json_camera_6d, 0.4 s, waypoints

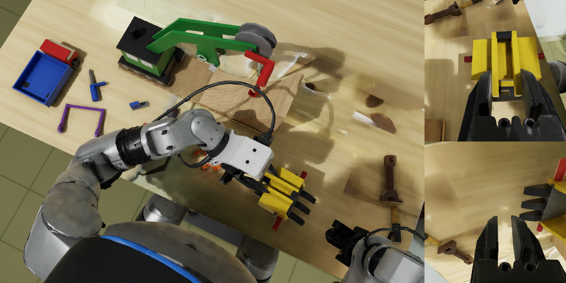R 216 169 590, -15 0 99, -82 -56 -12, 15. L 102 73 602, 75 55 37, -52 83 -20, 28. Camera 712, 0 -21 -98
{"right": {"position": [0.216, 0.169, 0.590], "rotation": [-0.552, 0.830, -0.081, -0.821, -0.558, -0.122], "gripper": 0.015}, "left": {"position": [0.102, 0.073, 0.602], "rotation": [0.414, 0.042, -0.909, -0.518, 0.832, -0.197], "gripper": 0.028}}

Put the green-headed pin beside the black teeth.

{"right": {"position": [0.247, 0.222, 0.573], "rotation": [-0.388, 0.922, -0.002, -0.911, -0.384, -0.148], "gripper": 0.014}, "left": {"position": [0.118, 0.037, 0.616], "rotation": [0.493, -0.031, -0.870, -0.326, 0.920, -0.217], "gripper": 0.017}}
